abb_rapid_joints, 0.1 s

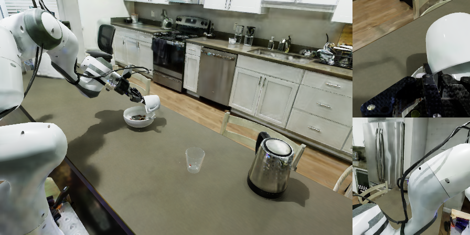R joints 68 44 -33 -94 -43 133 -67, 644 353 116, 64 -48 -60, -60 -80 0, 9. Camera -4 -505 623, 63 61 -49, 71 -70 5
MoveAbsJ [68.2,43.6,-33.1,-94.2,-43.3,133.3,-66.8], vmax, fine, tool0;
g_MoveTo 8.5;

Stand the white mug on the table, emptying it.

MoveAbsJ [78.3,52.4,-40.8,-95.1,-54.8,130.8,-49.2], vmax, fine, tool0;
g_MoveTo 0.1;
